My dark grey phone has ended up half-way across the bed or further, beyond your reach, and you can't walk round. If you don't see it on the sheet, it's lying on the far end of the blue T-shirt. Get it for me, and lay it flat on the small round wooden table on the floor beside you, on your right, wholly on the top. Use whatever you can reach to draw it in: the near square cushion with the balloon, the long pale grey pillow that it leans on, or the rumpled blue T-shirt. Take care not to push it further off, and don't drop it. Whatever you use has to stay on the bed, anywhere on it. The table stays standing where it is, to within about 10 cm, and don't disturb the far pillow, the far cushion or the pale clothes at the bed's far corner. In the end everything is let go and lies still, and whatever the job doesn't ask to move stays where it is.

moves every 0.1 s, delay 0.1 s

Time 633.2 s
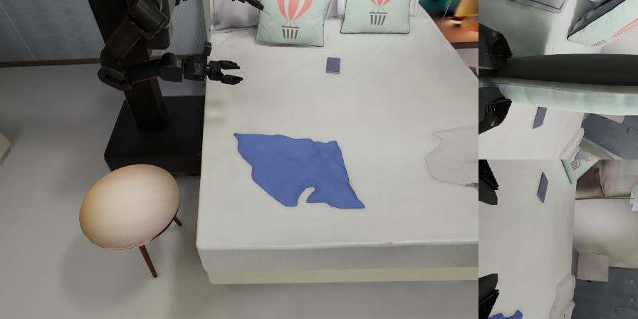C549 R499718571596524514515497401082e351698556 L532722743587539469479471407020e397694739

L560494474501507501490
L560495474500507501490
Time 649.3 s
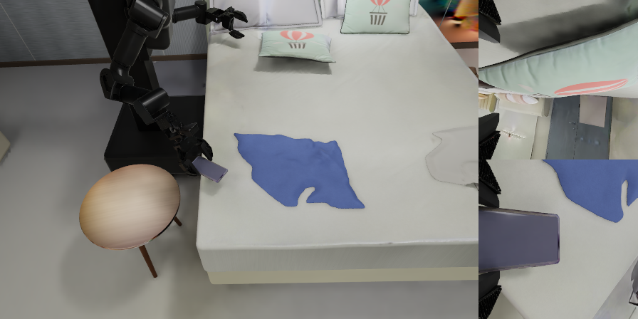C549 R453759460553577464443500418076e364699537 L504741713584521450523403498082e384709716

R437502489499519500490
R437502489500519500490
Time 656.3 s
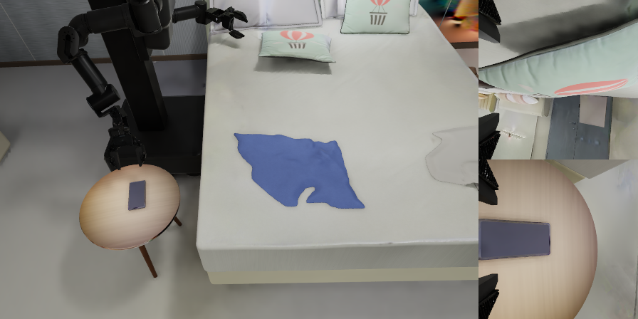C549 R367775474511576436401500483082e329657554 L504741713584521450523403498082e384709716

done
